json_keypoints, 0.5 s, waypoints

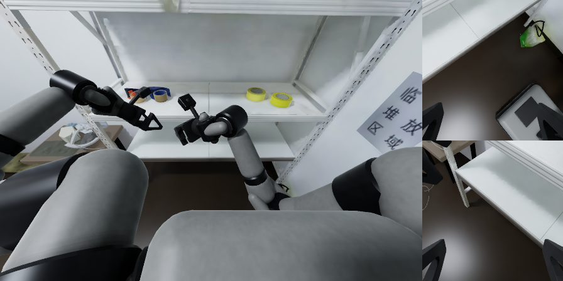R 461 142 113, 58 57 -59, 71 -71 1, 89. L 499 285 107, 38 -50 -78, -63 -75 18, 89. Base. Camera 65 55 445, 71 -1 -70, 0 -100 1
{"right": {"points": [392.1, 74.0, 183.4, 422.8, 180.8, 112.3, 499.8, 103.4, 113.3]}, "left": {"points": [453.7, 345.7, 200.3, 464.8, 244.3, 116.8, 533.6, 326.4, 97.3]}, "base": [0.0, 0.0, 0.000]}

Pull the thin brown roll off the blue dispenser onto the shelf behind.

{"left": {"points": [453.7, 345.7, 200.3, 464.6, 244.1, 116.9, 533.8, 326.6, 97.3]}, "base": [22.3, 10.4, 0.000]}
